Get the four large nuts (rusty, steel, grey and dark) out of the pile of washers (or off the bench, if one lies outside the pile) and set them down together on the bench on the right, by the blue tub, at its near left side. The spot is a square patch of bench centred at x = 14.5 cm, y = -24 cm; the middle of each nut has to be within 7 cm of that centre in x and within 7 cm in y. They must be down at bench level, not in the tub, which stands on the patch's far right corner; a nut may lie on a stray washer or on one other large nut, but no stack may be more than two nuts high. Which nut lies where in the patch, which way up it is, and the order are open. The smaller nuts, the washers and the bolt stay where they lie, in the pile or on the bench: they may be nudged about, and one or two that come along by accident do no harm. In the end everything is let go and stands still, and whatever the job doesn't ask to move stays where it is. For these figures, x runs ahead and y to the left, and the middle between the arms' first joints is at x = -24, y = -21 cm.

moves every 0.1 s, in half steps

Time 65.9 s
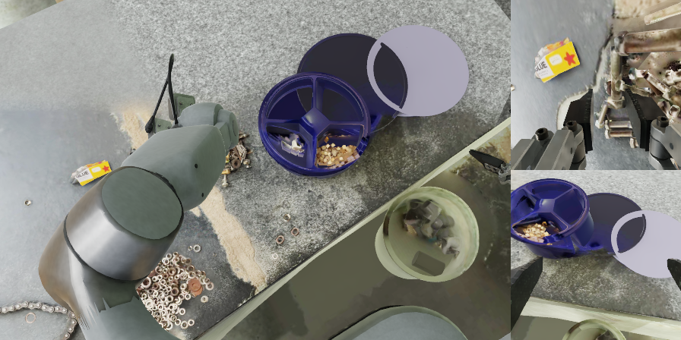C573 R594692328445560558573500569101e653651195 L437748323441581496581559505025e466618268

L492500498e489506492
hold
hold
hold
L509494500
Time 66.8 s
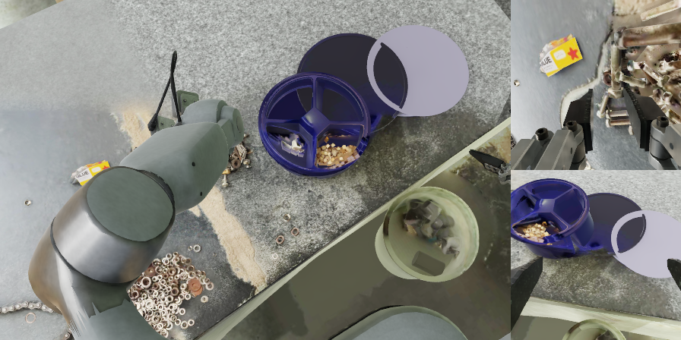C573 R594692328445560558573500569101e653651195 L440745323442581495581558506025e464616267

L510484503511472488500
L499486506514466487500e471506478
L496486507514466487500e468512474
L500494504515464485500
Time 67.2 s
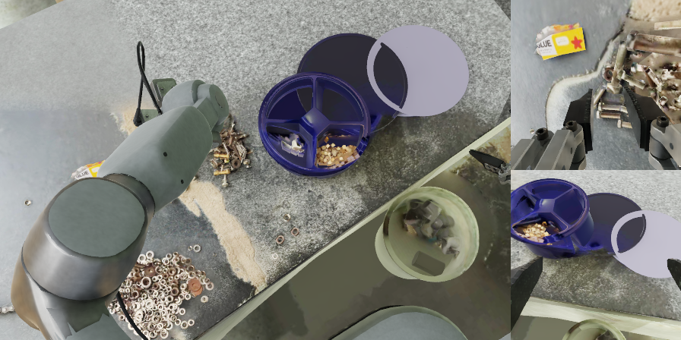C573 R594692328445560558573500569101e653651195 L440742323452587490582549530025e459616264

L500494504514464487500
L494494503514466487500
L492494503514466487500e468528465
L490496502512466486500e467538460
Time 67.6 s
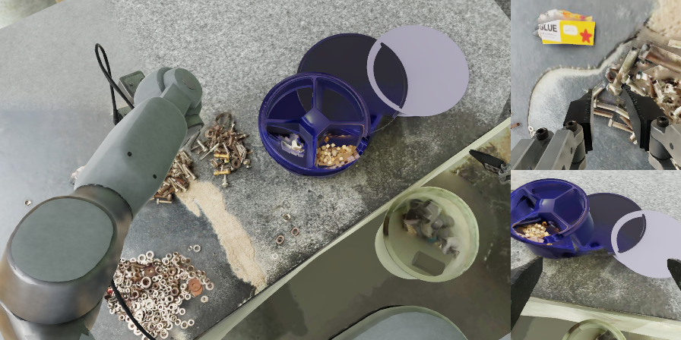C573 R594692328445560558573500569101e653651195 L439741323463592487576538554025e454619259

L499502502513464484500
L498502504513464484500
L492500503512466486500
L487500502514466487500e479540462
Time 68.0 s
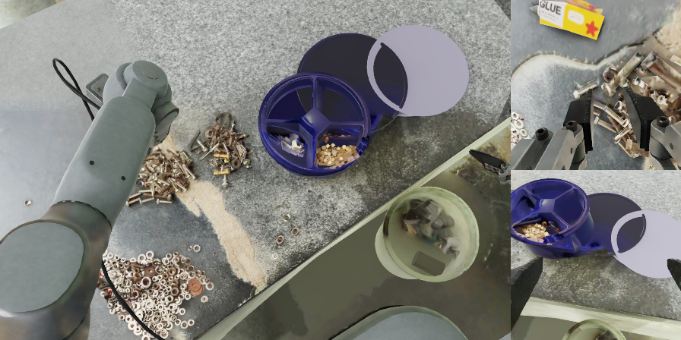C573 R594692328445560558573500569101e653651195 L438741324476596488563525574025e451623254

L489502503514464487500e480550456
L500510500514462482500
L499508502513464484500
L495506502512466486500
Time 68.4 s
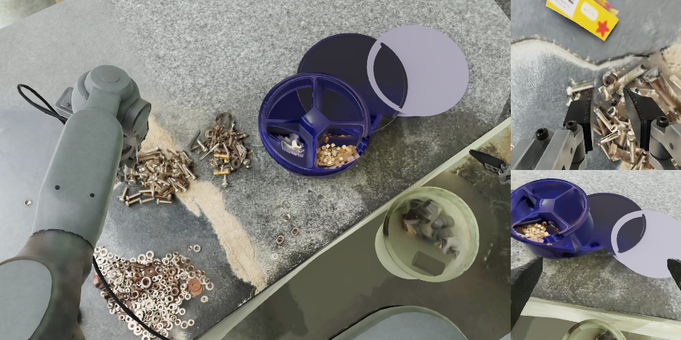C573 R594692328445560558573500569101e653651195 L437743324490599493544511589025e447630246

L494508503512466486500e494546463
L495510502512466486500e497556458
L504516500514462482500
L502508501507478490500
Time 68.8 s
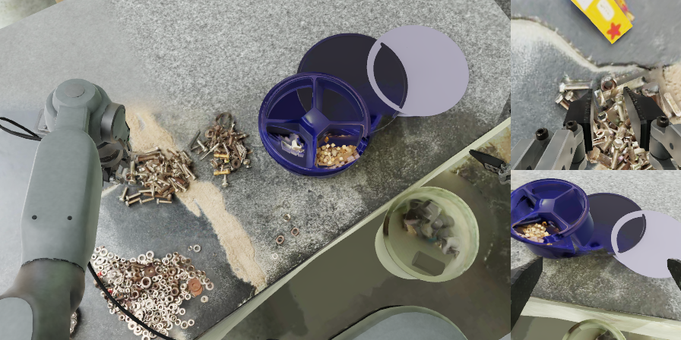C573 R594692328445560558573500569101e653651195 L436745324500600499522501597025e446637240

hold
L504500505
L504500502
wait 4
L498506504499492488500
L495510504496482478500
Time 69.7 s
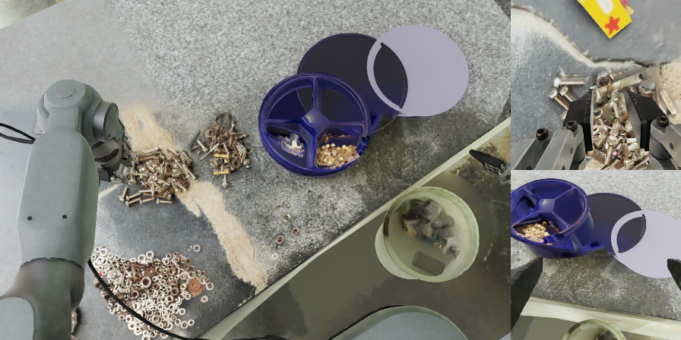C573 R594692328445560558573500569101e653651195 L437745325507600500518499598025e448638241

L487516500495476475500
L490518497496476473500e546528538
L493518496497486485500e539530525
L504520497499492493500
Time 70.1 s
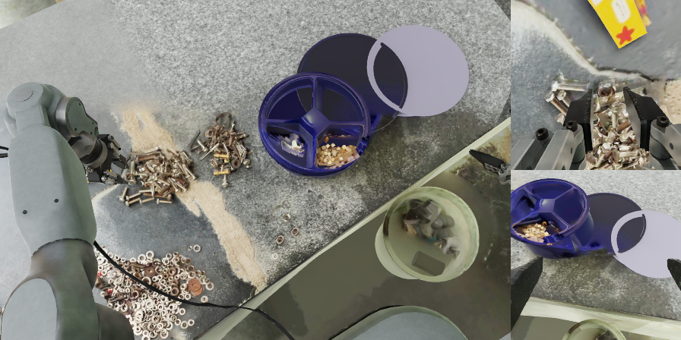C573 R594692328445560558573500569101e653651195 L436748325520598499506500600025e454641247

L505516498
L501512498
L499508497500500500475
L499504497500500500475e506512497
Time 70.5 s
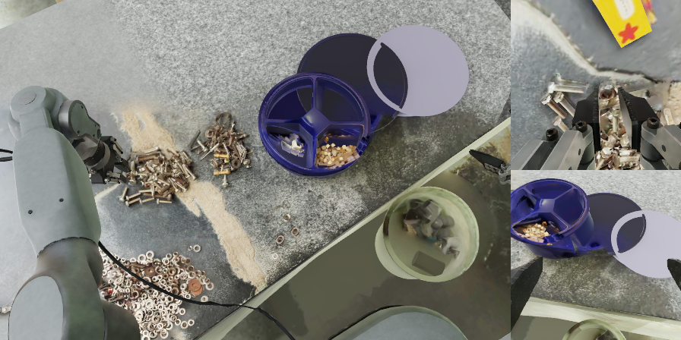C573 R594692328445560558573500569101e653651195 L436750325520598499506500600016e456643248

L499500497500500500485e505510498
L508500502501498498485
L503502499500500500485
L493500496
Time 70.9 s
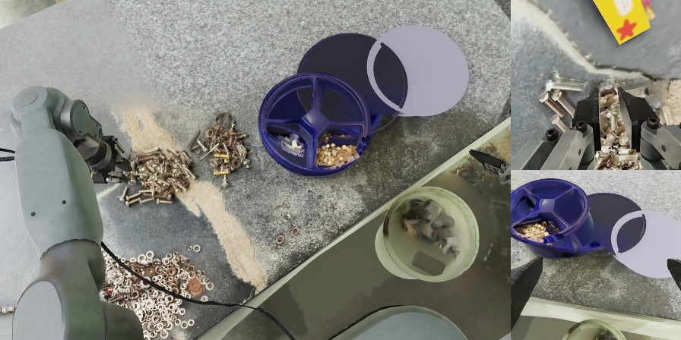C573 R594692328445560558573500569101e653651195 L437750325521598499506499600016e456644247

L484498496
L486484497
L491470500
L497450505e484504478
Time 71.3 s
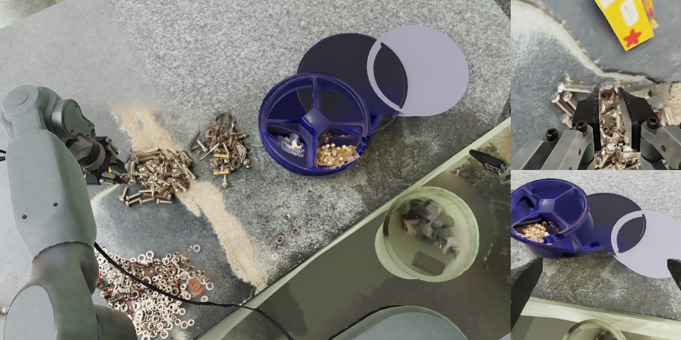C573 R594692328445560558573500569101e653651195 L435747323520598498506501600016e455643246

L501440507e483506476
L510460512
L505486507
hold
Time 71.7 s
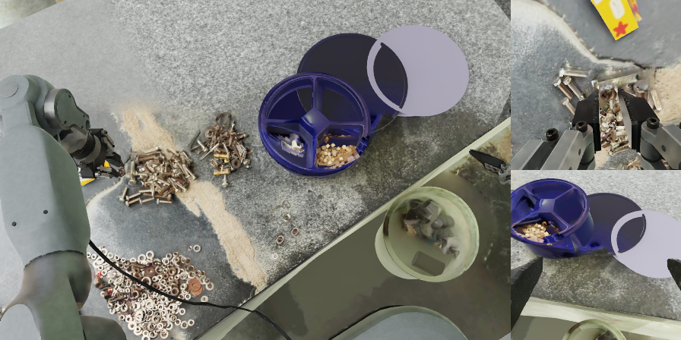C573 R594692328445560558573500569101e653651195 L435740325521598499506500600016e452644243

hold
hold
L525490491500512500490
L553480480500524500490
L571482481500528500490
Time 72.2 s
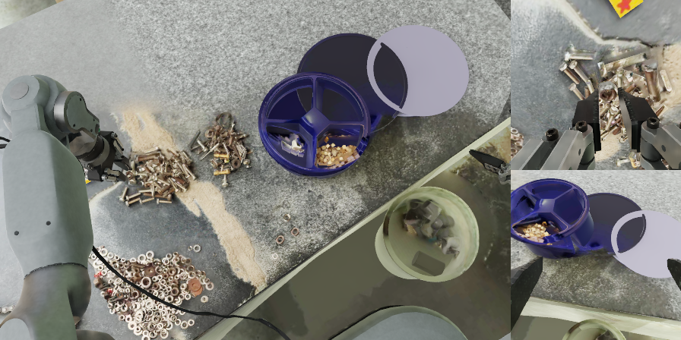C573 R594692328445560558573500569101e653651195 L441738322520598497516500599016e451646239

L574490480500524500490
L569496480500522500490
L567500476500522500490
L570500478502522501490
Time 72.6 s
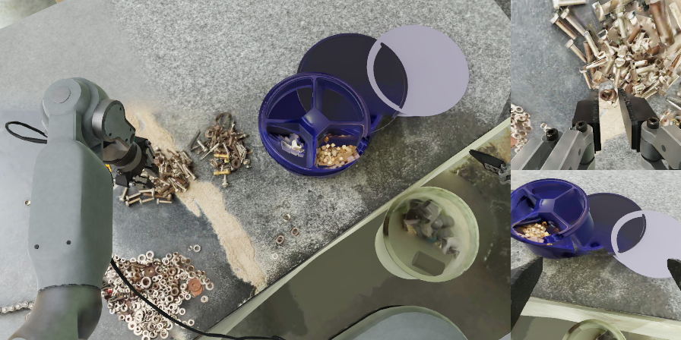C573 R594692328445560558573500569101e653651195 L455737318520598493531500595016e450649233

L568500477500520500490
L568500477500520500490
L568500477500522500490e489496487
L567500476500522500490e487490491
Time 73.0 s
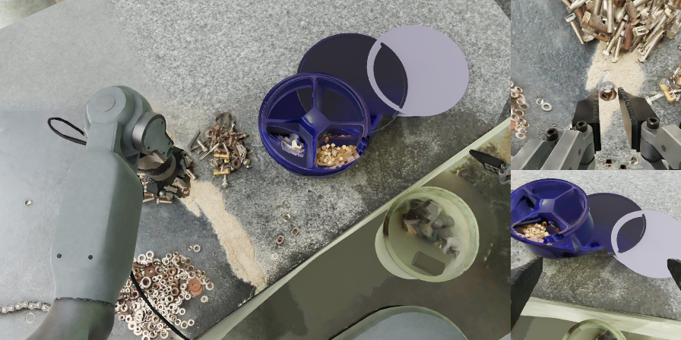C573 R594692328445560558573500569101e653651195 L469738313519598490544500590016e449651230

L564498477502522501490
L568496479502522501490
L568500477500520500490
L568502477500520500490e497492505
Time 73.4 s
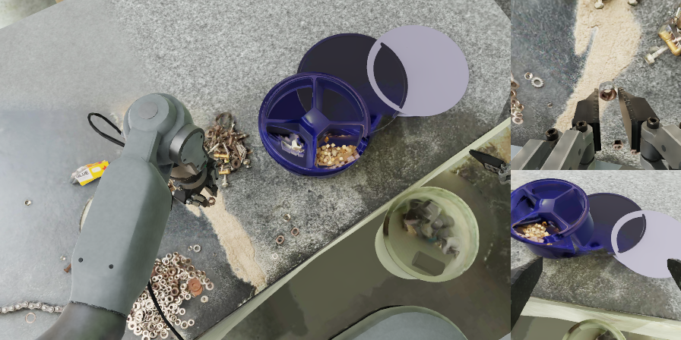C573 R594692328445560558573500569101e653651195 L482737308518598488556500583016e449651229

L573500477500522500490e494486511
L564498477502522501490
L565502480502522501490
L572508479500522500490
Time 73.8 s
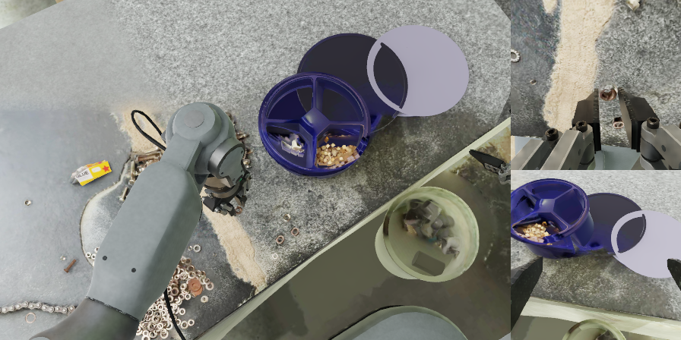C573 R594692328445560558573500569101e653651195 L495738304515598486568500574016e449650231

L573510477500522500490e507492522
L558520481500520500490e503488524
L541526487500518500490
L532528490500516500490
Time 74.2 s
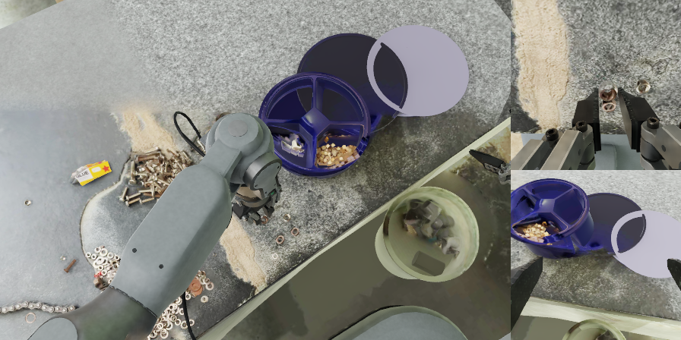C573 R594692328445560558573500569101e653651195 L506742300514598484577500564016e451649235

L525524491500512500490
L520516492500508500490e500486518
L511516497e497480519
L498516504
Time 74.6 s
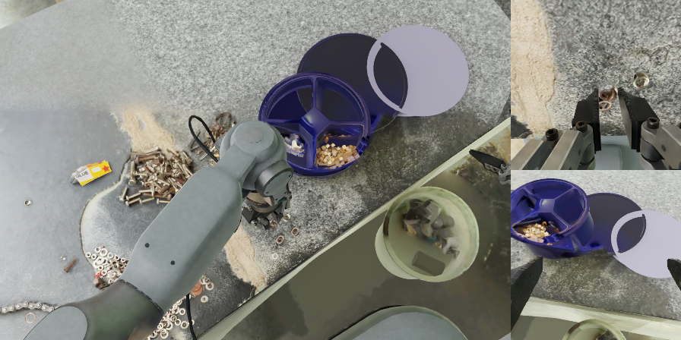C573 R594692328445560558573500569101e653651195 L510746299513598483580500560016e452649237

L496516503
L499514502
L503514499
L504514500
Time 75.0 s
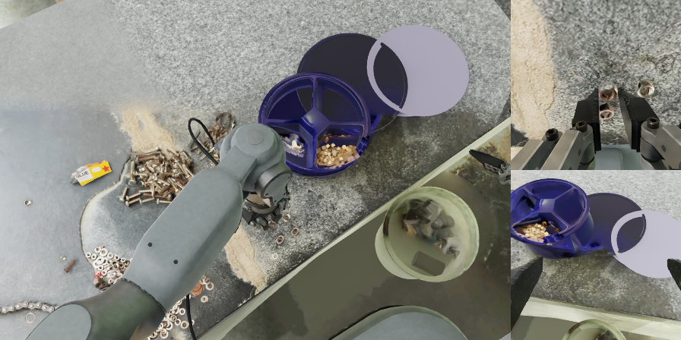C573 R594692328445560558573500569101e653651195 L509749299513598483580500561016e453649238

L504514500e502492510
L502510501e499490511
L496502503501502503514
L500498504502500501510
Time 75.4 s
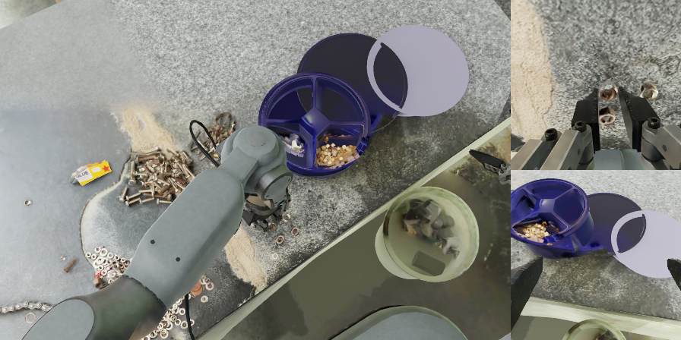C573 R594692328445560558573500569101e653651195 L509750299512598483580500560021e453648239

L503498504500500500508
hold
hold
hold
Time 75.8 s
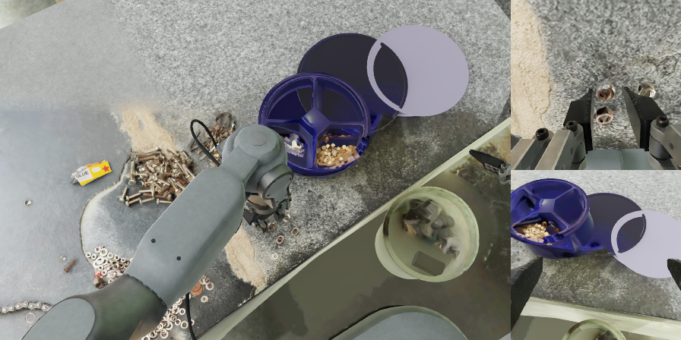C573 R594692328445560558573500569101e653651195 L510750299513598483580500560025e452648239

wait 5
L498476499
L498454499
L498422499503500499540
L497402492503500499540
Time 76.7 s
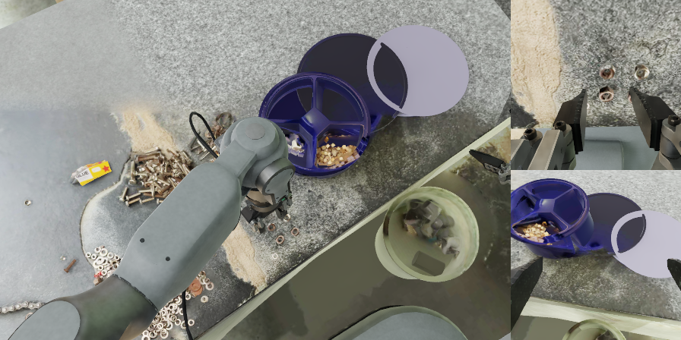C573 R594692328445560558573500569101e653651195 L509739297512598482580501560046e449644238

L495400484503500499534
L493408474503500499515
L496448482503500499505
L499482497
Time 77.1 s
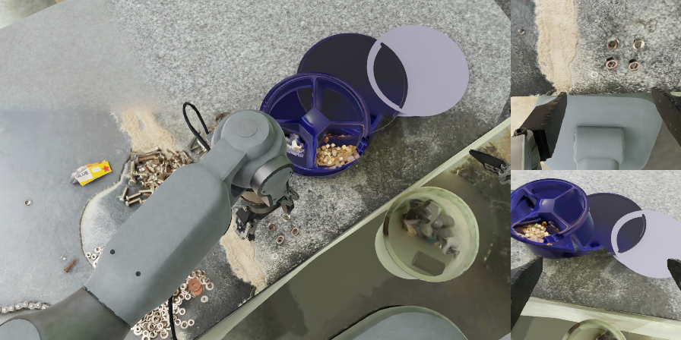C573 R594692328445560558573500569101e653651195 L508725294513598484580500560070e444638235

hold
hold
hold
hold
